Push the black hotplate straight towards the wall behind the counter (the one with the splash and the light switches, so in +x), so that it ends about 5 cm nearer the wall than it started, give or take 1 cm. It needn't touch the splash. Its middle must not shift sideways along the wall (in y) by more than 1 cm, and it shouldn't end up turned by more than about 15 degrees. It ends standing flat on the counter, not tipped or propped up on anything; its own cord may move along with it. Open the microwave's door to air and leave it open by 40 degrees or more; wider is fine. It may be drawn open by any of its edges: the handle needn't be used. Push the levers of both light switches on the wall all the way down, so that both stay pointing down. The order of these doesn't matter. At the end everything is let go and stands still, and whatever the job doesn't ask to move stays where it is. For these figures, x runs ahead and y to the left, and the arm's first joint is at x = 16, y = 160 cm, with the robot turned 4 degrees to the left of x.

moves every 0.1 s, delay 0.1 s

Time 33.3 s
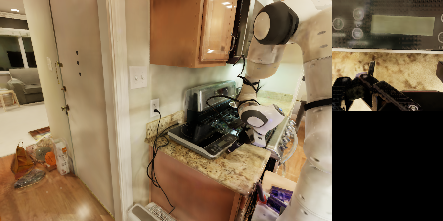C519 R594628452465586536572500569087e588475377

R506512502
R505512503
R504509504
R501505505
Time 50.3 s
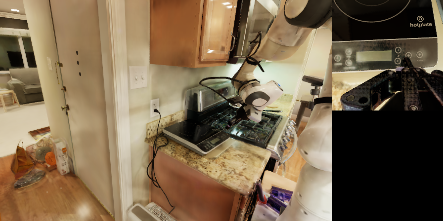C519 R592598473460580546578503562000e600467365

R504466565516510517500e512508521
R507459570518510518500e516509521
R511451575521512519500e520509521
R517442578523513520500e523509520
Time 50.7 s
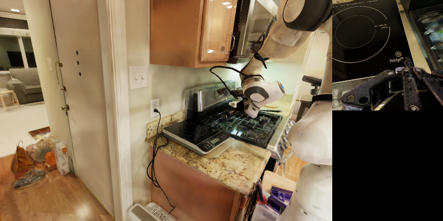C519 R593586492453563562584509554000e605469369

R525433579525514521500e527510518
R534424579527515520500e530509516
R543415576528517520500e532509513
R552409570529518518500e534509510
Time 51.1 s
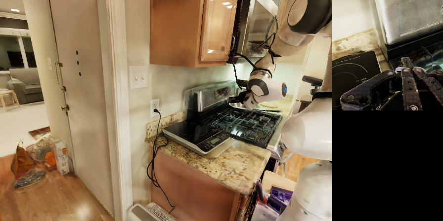C519 R602564514454535582589517543000e612471372

R559405562529518517500e534508506
R565403553529519516500e533508504
R569405544528519514500e532508501
R569410534526518512500e530507500
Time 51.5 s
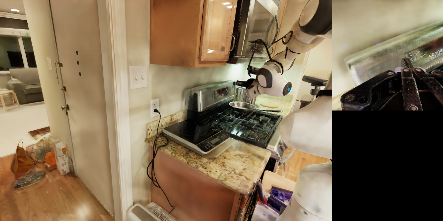C519 R618538528465506593592522533000e620472373

R565419524523516510500e527506499
R557431517519515509500e523506498
R546446511515512506500e518505499
R530464508511509504500e513504500
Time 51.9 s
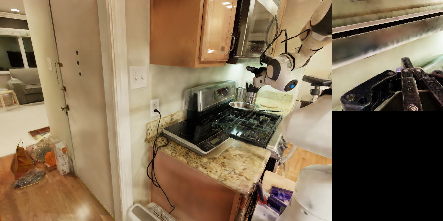C519 R640512534481480596593527524000e628473371

R516480505507506502500e508503502
R506492504505505500500
R502497504503504499500
R501499503503503499500
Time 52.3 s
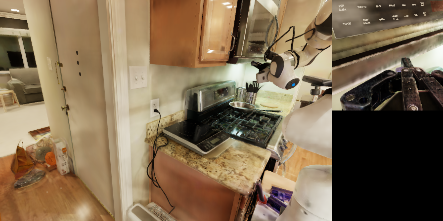C519 R643507535484476596593528522000e630474371

R502498503502503499500
R502498503502503499500
R502499502502503499500
hold
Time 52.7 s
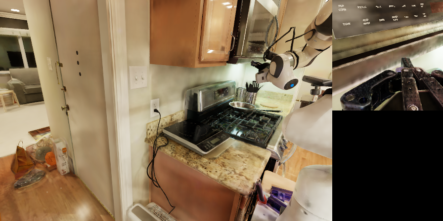C519 R644507536486475596594527521000e630474371

hold
hold
hold
hold
